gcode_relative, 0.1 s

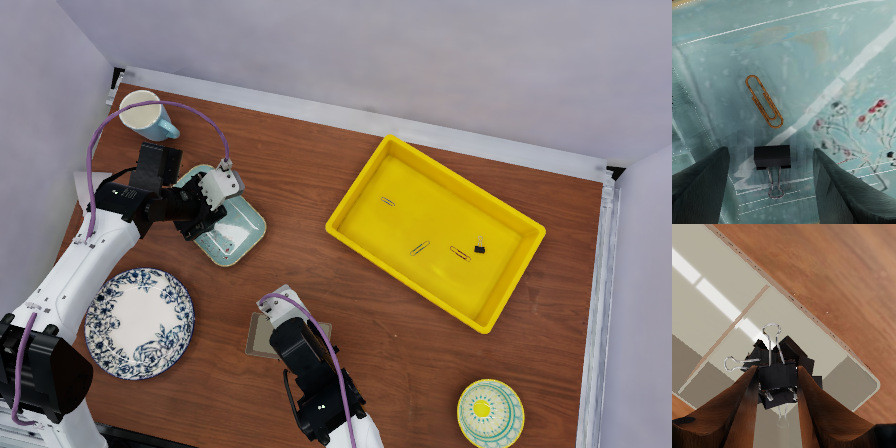R 292 2 55, 35 38 -86, 72 -69 -1, 20. L 483 261 27, 26 -32 -91, -75 -66 2, 45. Camera 347 -47 882, 20 5 -98, 21 -98 0

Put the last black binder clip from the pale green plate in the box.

T1 G91 G1 X2.6 Y2.7 Z1.4 A-0.3 B0.1 C0.0 S0.0
T2 G91 G1 X0.0 Y0.0 Z0.0 A0.0 B0.0 C0.0 S0.5
